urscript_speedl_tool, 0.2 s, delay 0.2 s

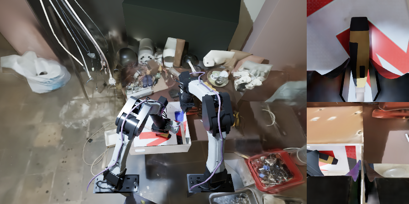R 174 916 509, -1 99 11, 100 1 6, 3. L 33 1006 418, 35 90 -24, -41 -9 -91, 30. Camera 1030, -1 85 53, 100 1 0

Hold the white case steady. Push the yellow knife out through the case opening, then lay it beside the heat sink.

speedl(in_tool([0.002, 0.003, 0.000, 0.00, 0.00, 0.00]), a=5) # right
rq_move(255) # right
speedl(in_tool([-0.020, 0.002, -0.034, 0.32, 0.01, -0.64]), a=5) # left
rq_move(255) # left
